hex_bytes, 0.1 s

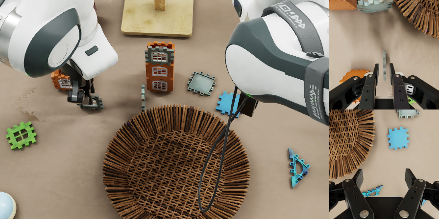R 161 745 463, 0 100 0, 45 0 89, 72. L -153 812 510, 0 100 0, -11 0 -99, 24. Camera 867, 0 86 51, 100 0 0

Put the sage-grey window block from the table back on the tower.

8008008008008008002CF8008008007F9807801D62
